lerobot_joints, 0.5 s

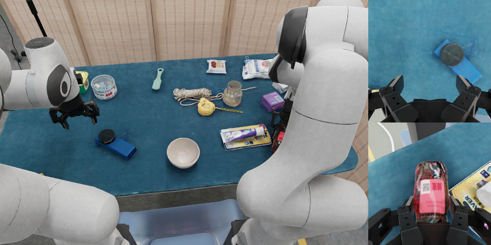R joints -9 29 -15 -124 10 116 131, 370 -412 27, -51 26 -82, 46 89 0, 52. L joints -14 -19 30 -159 15 142 -54, 362 332 158, -1 -1 -100, 19 -98 0, 85. Camera -200 0 871, 62 -3 -79, -4 -100 0
{"right_j1.pos": -9.1, "right_j2.pos": 28.9, "right_j3.pos": -15.0, "right_j4.pos": -123.6, "right_j5.pos": 9.5, "right_j6.pos": 116.4, "right_j7.pos": 130.7, "right_grip.pos": 62, "left_j1.pos": -14.3, "left_j2.pos": -18.5, "left_j3.pos": 30.0, "left_j4.pos": -159.3, "left_j5.pos": 14.8, "left_j6.pos": 141.7, "left_j7.pos": -53.6, "left_grip.pos": 99}

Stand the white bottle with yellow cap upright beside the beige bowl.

{"right_j1.pos": -8.7, "right_j2.pos": 24.5, "right_j3.pos": -15.6, "right_j4.pos": -124.4, "right_j5.pos": 8.2, "right_j6.pos": 113.1, "right_j7.pos": 131.6, "right_grip.pos": 15, "left_j1.pos": -7.5, "left_j2.pos": -29.7, "left_j3.pos": 38.8, "left_j4.pos": -162.8, "left_j5.pos": 26.5, "left_j6.pos": 135.9, "left_j7.pos": -22.3, "left_grip.pos": 100}
